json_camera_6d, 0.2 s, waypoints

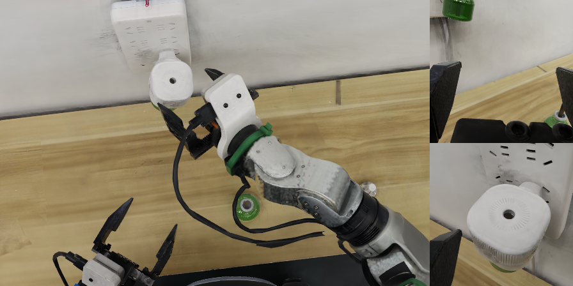R -35 -64 821, -64 -60 48, 76 -58 29, 74. L -87 105 858, 50 -84 19, 86 49 -11, 65. Camera 1043, 0 -23 -97
{"right": {"position": [-0.035, -0.064, 0.821], "rotation": [-0.107, -0.552, -0.827, 0.760, -0.581, 0.290], "gripper": 0.074}, "left": {"position": [-0.087, 0.105, 0.858], "rotation": [0.005, -0.221, -0.975, 0.864, 0.491, -0.107], "gripper": 0.065}}

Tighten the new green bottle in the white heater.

{"right": {"position": [-0.025, -0.052, 0.817], "rotation": [-0.116, -0.570, -0.814, 0.757, -0.581, 0.298], "gripper": 0.076}, "left": {"position": [-0.087, 0.105, 0.858], "rotation": [0.004, -0.221, -0.975, 0.865, 0.491, -0.108], "gripper": 0.066}}
